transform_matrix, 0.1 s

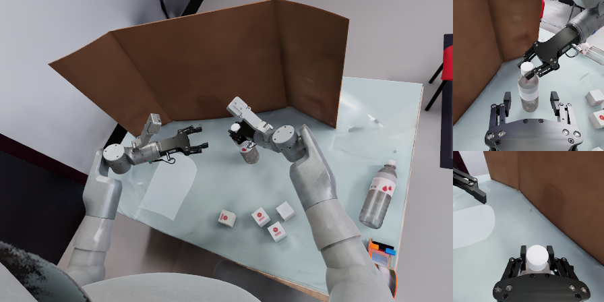R 576 66 213, 48 76 -44, 85 -53 0, 31. L 514 162 262, 48 -80 -35, -86 -52 0, 60. Camera 140 -198 919, 42 34 -84, 16 -94 -30
right matrix: 0.237 0.846 0.477 0.576 0.370 -0.533 0.761 0.066 0.898 -0.004 -0.439 0.213; gripper: 0.031
left matrix: 0.175 -0.857 0.485 0.514 -0.299 -0.515 -0.803 0.162 0.938 -0.004 -0.346 0.262; gripper: 0.060

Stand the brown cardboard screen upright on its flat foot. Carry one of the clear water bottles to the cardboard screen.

right matrix: 0.238 0.846 0.477 0.576 0.372 -0.533 0.760 0.066 0.897 -0.003 -0.441 0.213; gripper: 0.050
left matrix: 0.176 -0.857 0.485 0.514 -0.299 -0.516 -0.803 0.162 0.938 -0.004 -0.347 0.262; gripper: 0.059
